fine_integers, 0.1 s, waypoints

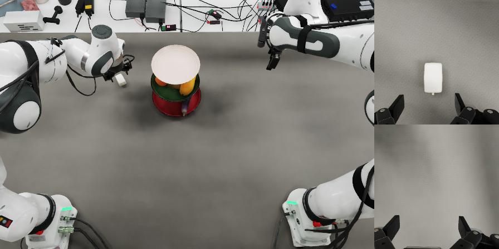R 608 -408 216, 1 0 -100, 97 -26 1, 89. L 623 297 89, 15 9 -98, 52 -86 0, 78. Camera -55 -1 1053, 39 -3 -92, -3 -100 2
60781,-40797,21574,24934,19080,95,8857,62284,29726,8875,-29714,-8297,-2620,7790

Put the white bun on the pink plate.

60715,-40745,21620,24940,19095,108,8880,62449,29652,8923,-29768,-8133,-2588,7752
